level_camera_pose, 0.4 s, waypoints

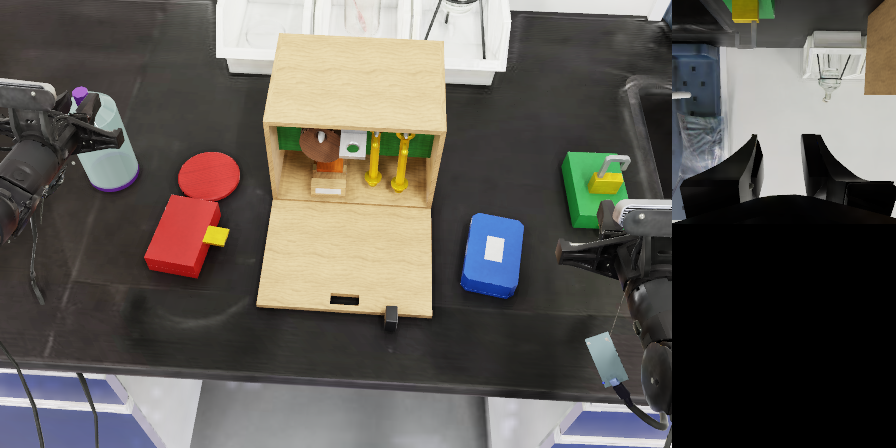R 319 593 422, 8 26 96, -100 1 8, 26. L -351 653 653, 15 22 96, -99 0 15, 20. Camera 816, 0 82 57, 100 0 0
R580648356508526596400501508026 L412663413515522596401500515020

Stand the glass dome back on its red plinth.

L416649413515519597401500515000
